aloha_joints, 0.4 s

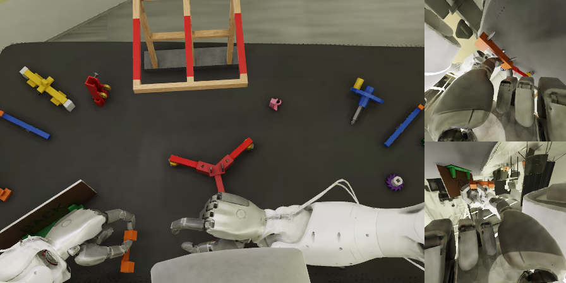R joints 85 -29 -42 102 -86 -59 20, 262 98 146, -21 87 -44, -66 -46 -60, 27, tips -49 -73 197, -46 -106 197, -28 -73 100, -8 -77 94, 10 -85 84. L joints 83 -93 -38 120 -78 -20 17, 268 210 98, -4 -73 -68, 100 3 -8, 17, tips -46 80 192, -46 106 191, -28 77 99, -7 79 94, 11 85 83. Camera 170 35 1015, 32 1 -95, 2 -100 0
[1.454, -1.626, -0.658, 2.089, -1.364, -0.346, 0.295, 0.18, -0.046, 0.080, 0.192, -0.046, 0.106, 0.191, -0.028, 0.077, 0.099, -0.007, 0.079, 0.094, 0.011, 0.085, 0.083, 1.477, -0.511, -0.724, 1.775, -1.509, -1.031, 0.347, 0.28, -0.049, -0.073, 0.197, -0.046, -0.106, 0.197, -0.028, -0.073, 0.100, -0.008, -0.077, 0.094, 0.010, -0.085, 0.084]

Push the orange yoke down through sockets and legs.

[1.458, -1.553, -0.659, 2.057, -1.306, -0.368, 0.372, 0.00, -0.046, 0.080, 0.192, -0.046, 0.106, 0.191, -0.028, 0.077, 0.099, -0.007, 0.079, 0.094, 0.011, 0.085, 0.083, 1.492, -0.371, -0.658, 1.683, -1.890, -0.960, 0.274, 0.31, -0.049, -0.073, 0.197, -0.046, -0.106, 0.197, -0.028, -0.073, 0.099, -0.008, -0.077, 0.094, 0.010, -0.085, 0.084]
